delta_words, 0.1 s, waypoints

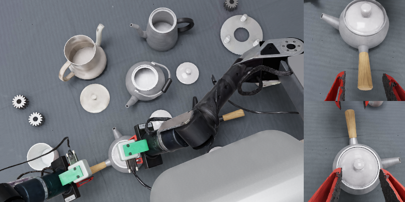R -56 797 12, -64 75 -17, -27 -1 96, 39. L -175 820 -38, 56 79 25, 42 -1 -91, 40. Camera 919, 0 98 18, 100 0 0

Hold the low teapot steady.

R left 2 down 6 near 2 tipaway 0 open 1 L right 10 down 30 tipaway 0 open 1
